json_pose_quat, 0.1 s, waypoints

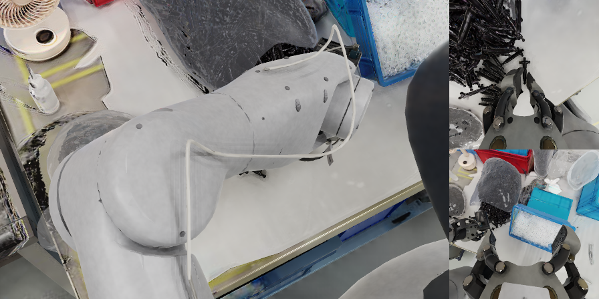R 450 -333 259, 75 24 -62, 31 -95 1, 121. L 392 -124 29, 21 -27 -94, -78 -62 0, 5. Camera 91 210 843, 38 -20 -90, -47 -88 0
{"right": {"position": [0.450, -0.333, 0.259], "rotation": [0.065, -0.888, -0.140, -0.433], "gripper": 0.121}, "left": {"position": [0.392, -0.124, 0.029], "rotation": [0.075, 0.887, -0.429, 0.156], "gripper": 0.005}}

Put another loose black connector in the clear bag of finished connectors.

{"left": {"position": [0.384, -0.098, 0.076], "rotation": [0.077, 0.887, -0.429, 0.153], "gripper": 0.000}}
